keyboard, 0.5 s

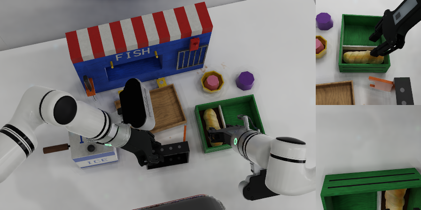R 151 963 268, -18 89 41, -97 -10 -21, 35. L -3 923 207, 52 85 -5, 17 -16 -97, 26. Camera 1032, 0 95 33, 100 0 0

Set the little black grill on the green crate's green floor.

R> d25 r99 w26 k6 e3 j8 x13 L> d17 r33 w26 k6 q26 l13 x12
